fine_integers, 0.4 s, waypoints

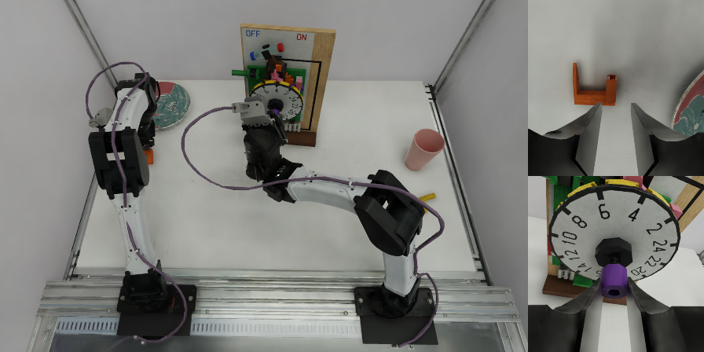R 409 7 249, 99 -11 -3, -10 -94 34, 26. L 462 410 57, -2 50 -86, 98 17 8, 32. Camera -169 18 962, 49 2 -87, 1 -100 -1
40896,672,24915,20352,2359,19419,2577,46193,41034,5655,-17452,-21095,-5563,3223

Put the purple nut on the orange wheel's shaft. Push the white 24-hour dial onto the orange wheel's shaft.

40971,596,24795,22247,-1603,21700,0,46220,41085,5618,-17427,-21035,-5457,3148
